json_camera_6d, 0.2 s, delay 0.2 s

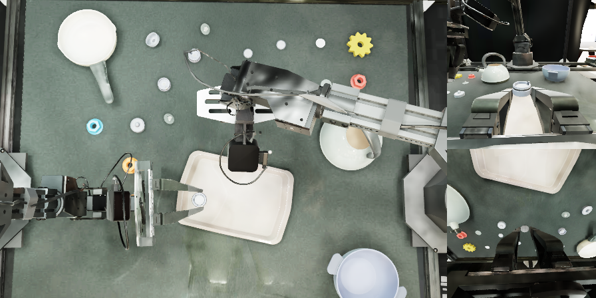R 32 -69 777, -2 12 99, -100 -1 -2, 18. L -48 91 754, 100 -1 -5, 1 99 -11, 24. Camera 856, 3 -11 -99
{"right": {"position": [0.032, -0.069, 0.777], "rotation": [-0.007, 0.993, -0.115, -1.000, -0.009, -0.016], "gripper": 0.018}, "left": {"position": [-0.048, 0.091, 0.754], "rotation": [-0.050, -0.110, -0.993, 0.009, 0.994, -0.111], "gripper": 0.024}}

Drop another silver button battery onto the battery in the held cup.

{"right": {"position": [0.003, -0.010, 0.737], "rotation": [0.000, 0.994, -0.112, -1.000, -0.003, -0.026], "gripper": 0.000}, "left": {"position": [-0.048, 0.091, 0.754], "rotation": [-0.049, -0.110, -0.993, 0.010, 0.994, -0.111], "gripper": 0.015}}
